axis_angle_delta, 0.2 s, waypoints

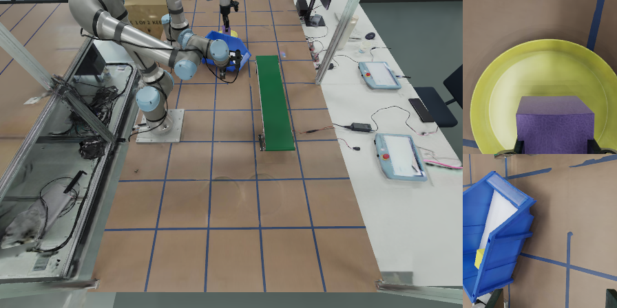R 377 -141 240, 0 67 -75, -1 -75 -67, 87. L 379 513 89, 0 0 -100, 20 -98 0, 50. Camera 433 -1118 967, -1 50 -87, 100 0 -2

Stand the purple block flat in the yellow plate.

right position: 0.0 -0.1 0.1; rotation: -0.94 0.08 0.34 0.3; gripper: 8.8
left position: -0.1 0.0 -0.2; rotation: -0.36 0.27 0.89 0.3; gripper: 1.0
